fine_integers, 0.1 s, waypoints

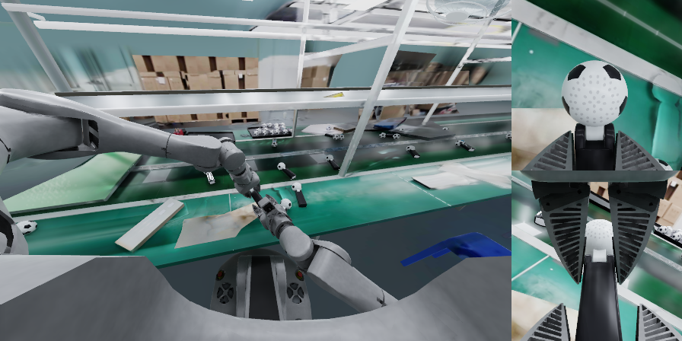R 253 -1 103, 89 29 -36, 43 -81 41, 69. L 299 34 118, 44 -21 -87, 42 -81 41, 41. Base. Camera -234 23 600, 84 0 -55, 0 -100 0
25295,-58,10290,23468,9490,17254,6865,29887,3436,11811,26539,7330,5407,4110,0,0,0

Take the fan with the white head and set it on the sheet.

24019,-304,11051,23554,9540,17174,6954,29898,3464,11812,26545,7443,5312,0,-68,42,8
